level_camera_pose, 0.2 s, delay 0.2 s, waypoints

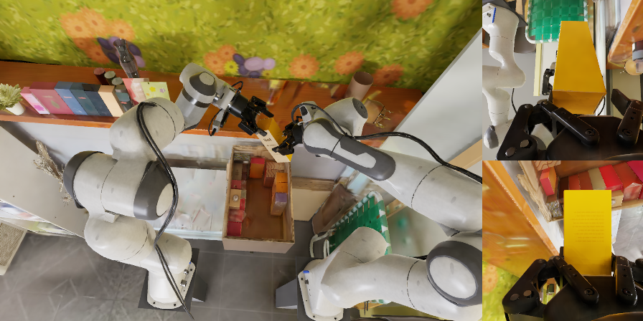R 155 815 560, -55 81 19, -32 1 -95, 61. L 119 739 585, 85 44 -31, 33 3 94, 88. Camera 1288, 2 86 51, 100 -2 0
R539704390445581519468501405061 L530685396585544469533503594088

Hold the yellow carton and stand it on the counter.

R539703391445581519468501405020 L529686396584544469534502594087
